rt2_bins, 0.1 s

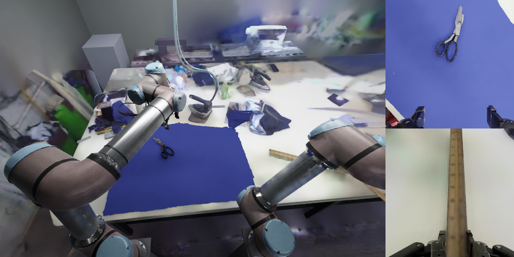R 383 -780 38, 20 42 -89, 91 -43 0, 31. L 535 81 318, -10 -15 -98, 81 -58 1, 87. Camera -103 14 969, 67 -4 -74, -8 -100 -2

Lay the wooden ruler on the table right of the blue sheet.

0 128 128 128 128 128 128 255 128 128 128 128 128 128 0
